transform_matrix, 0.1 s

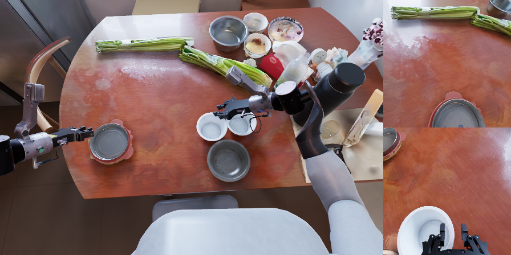R 468 -106 83, 25 69 -67, 84 -50 -20, 27. L 409 346 136, 51 -40 -76, -33 -91 25, 21. Camera 117 26 822, 37 -3 -93, -9 -100 0
right matrix: 0.480 0.840 0.251 0.468 0.516 -0.502 0.694 -0.106 0.709 -0.204 -0.675 0.083; gripper: 0.027
left matrix: 0.792 -0.335 0.511 0.409 -0.126 -0.908 -0.399 0.346 0.597 0.251 -0.762 0.136; gripper: 0.021

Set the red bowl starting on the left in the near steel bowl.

right matrix: 0.482 0.840 0.249 0.464 0.517 -0.502 0.693 -0.106 0.707 -0.205 -0.677 0.069; gripper: 0.026
left matrix: 0.793 -0.334 0.510 0.409 -0.125 -0.908 -0.399 0.346 0.596 0.253 -0.762 0.136; gripper: 0.022
